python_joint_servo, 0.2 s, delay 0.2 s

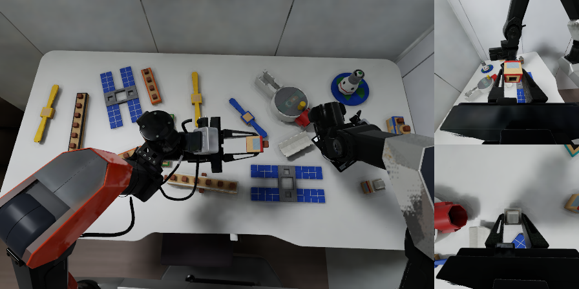R joints 12 128 -73 19 -23 64, 405 -281 29, 27 -35 -89, -77 -64 2, 31. L joints -32 125 -49 -77 -53 16, 340 -36 221, 11 -99 -1, -97 -10 -22, 31. Camera 178 23 690, 32 2 -95, 8 -100 0
right.servo_j([0.216, 2.240, -1.276, 0.326, -0.402, 1.113])
right.gripper.move(0.031)
left.servo_j([-0.561, 2.175, -0.855, -1.341, -0.919, 0.285])
left.gripper.move(0.031)

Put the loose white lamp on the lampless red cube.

right.servo_j([0.150, 2.062, -1.635, 0.853, 0.066, 1.286])
right.gripper.move(0.000)
left.gripper.move(0.000)
